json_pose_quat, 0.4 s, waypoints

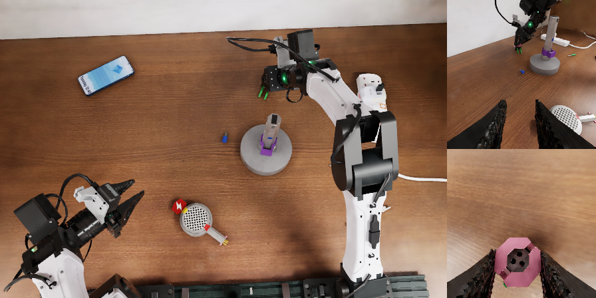R 565 -123 40, 46 32 -83, 23 -95 -23, 40. L 226 213 176, 65 -71 -27, -74 -68 0, 33. Camera 33 24 906, 35 0 -94, -4 -100 -1
{"right": {"position": [0.565, -0.123, 0.040], "rotation": [0.144, -0.952, -0.082, -0.256], "gripper": 0.040}, "left": {"position": [0.226, 0.213, 0.176], "rotation": [0.245, 0.729, -0.320, 0.554], "gripper": 0.033}}

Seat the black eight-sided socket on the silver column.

{"right": {"position": [0.561, -0.122, 0.081], "rotation": [0.144, -0.950, -0.087, -0.262], "gripper": 0.026}, "left": {"rotation": [0.245, 0.729, -0.319, 0.554], "gripper": 0.034}}
